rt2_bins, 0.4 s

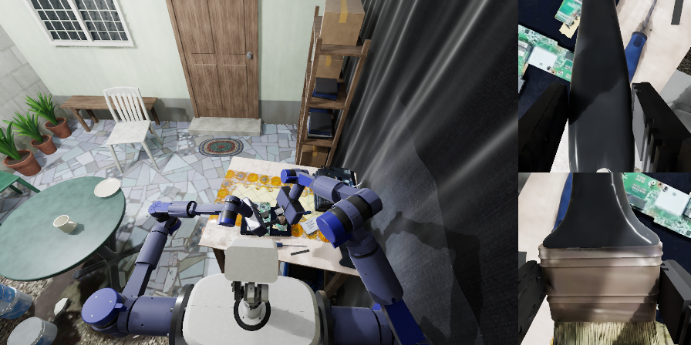R 437 -104 169, -11 23 -97, 91 42 -1, 44. L 392 -14 189, 18 -38 -91, -90 -43 0, 26. Camera -108 -26 1096, 67 4 -74, 5 -100 0

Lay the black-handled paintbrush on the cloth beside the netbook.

0 128 128 128 128 128 128 32 128 128 128 128 128 128 255
